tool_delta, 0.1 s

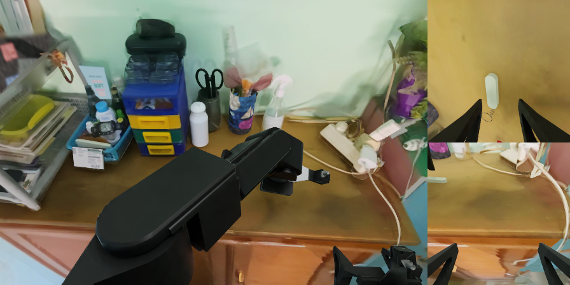R 306 536 191, 4 39 92, 100 0 -4, 99. L 147 519 365, 5 94 34, -19 35 -92, 44. Camera 550, 0 72 69, 100 1 0

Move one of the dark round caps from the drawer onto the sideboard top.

L441478458499496499501
